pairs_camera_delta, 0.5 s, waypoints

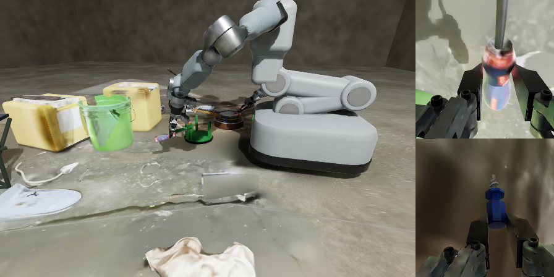R 299 -257 1891, -63 53 56, -48 -84 25, 18. L -204 -19 1157, -28 78 57, 14 62 -77, 26. Camera 603, 0 -92 -40

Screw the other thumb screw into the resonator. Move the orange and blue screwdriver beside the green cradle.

R: position x=+9 y=-1 z=-24 rotation rx=+21.0 ry=-28.3 rz=-24.2 grip=-18 | L: position x=+77 y=-75 z=+69 rotation rx=+9.0 ry=+3.9 rz=-7.8 grip=-26
